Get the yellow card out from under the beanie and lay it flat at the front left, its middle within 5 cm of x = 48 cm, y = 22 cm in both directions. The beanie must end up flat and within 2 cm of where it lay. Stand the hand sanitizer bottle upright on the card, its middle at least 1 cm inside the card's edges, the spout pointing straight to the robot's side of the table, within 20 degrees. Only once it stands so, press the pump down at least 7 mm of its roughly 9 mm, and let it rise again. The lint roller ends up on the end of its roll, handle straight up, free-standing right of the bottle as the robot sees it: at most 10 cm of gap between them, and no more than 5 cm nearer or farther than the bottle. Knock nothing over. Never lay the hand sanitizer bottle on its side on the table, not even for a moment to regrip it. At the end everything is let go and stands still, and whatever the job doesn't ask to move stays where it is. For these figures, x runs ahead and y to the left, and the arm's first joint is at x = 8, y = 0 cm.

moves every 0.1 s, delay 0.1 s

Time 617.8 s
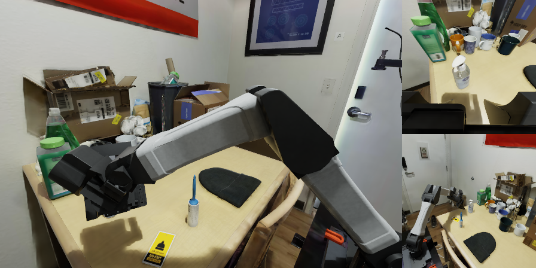C519 R451587345466551579591496542074

R479493506501494504500
R479493506500494504500
R479492507500495504500
R479492506500495504500
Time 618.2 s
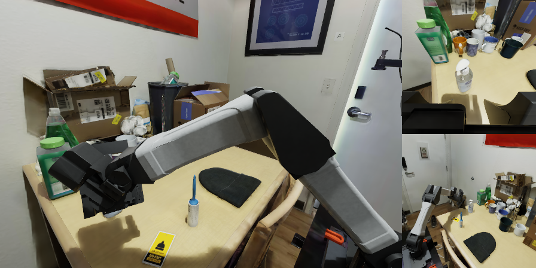C519 R448586347463549579589495545074

R482493504500495504500
R485495502499496503500
R487496501499496503500
R488496501499497503500
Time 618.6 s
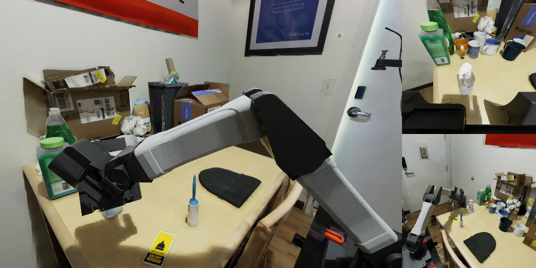C519 R446585348462548579589496546074

R488497501499497503500
R489497501499497503500
R490497501499498503500
R493497501
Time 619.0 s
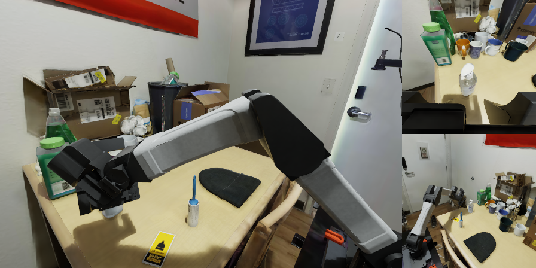C519 R444585348460548578588497548074

R496498500
R498499499
hold
hold
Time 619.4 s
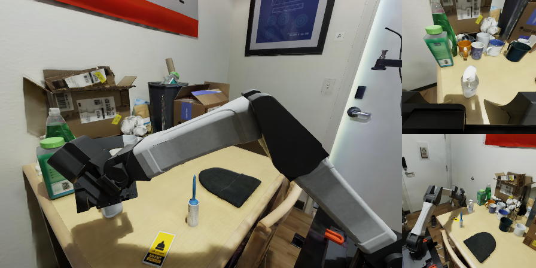C519 R443584348458548577588499548074

hold
R496504509
R492506518
R489508525
R490509527
R493505519
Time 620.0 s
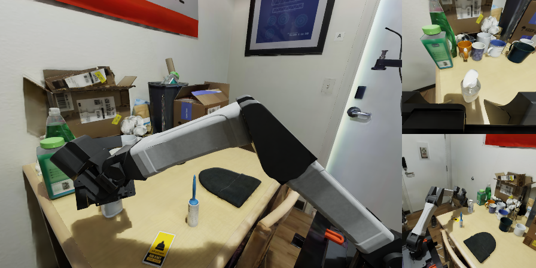C519 R440586353458548577588499548074

R493504513
R493502509
R492502508
R495503509
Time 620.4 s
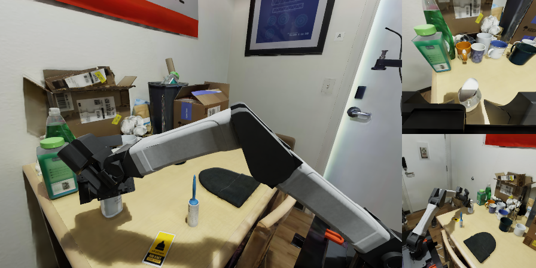C519 R437587359458548577588499548074

R498504508
R499504508
R499504507
R498504507
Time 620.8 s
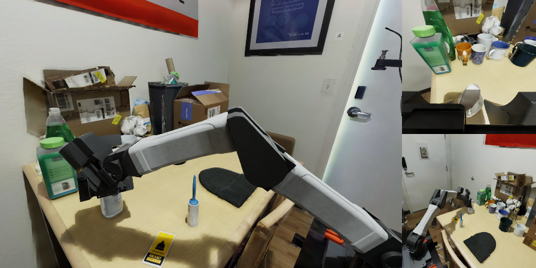C519 R435588361458547577588500548074

R499505507
R501505506
R504505503499500497500
R505505501499500496500
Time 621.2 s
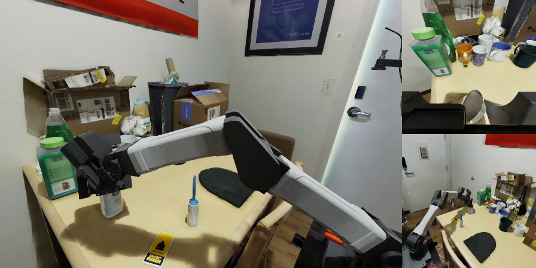C519 R434588363457546577588501548074

R505505500499500496500
R505505500499500496500
R506506500499500496500
R506507500499500496500
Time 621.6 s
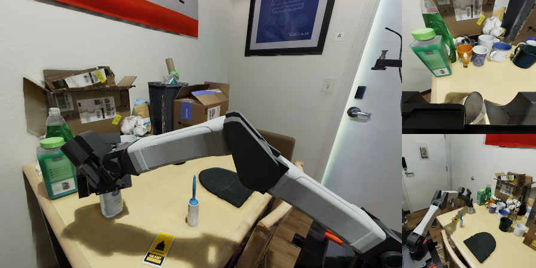C519 R433588363457547577588501548074

R505505500
R503504500
R502502500
hold
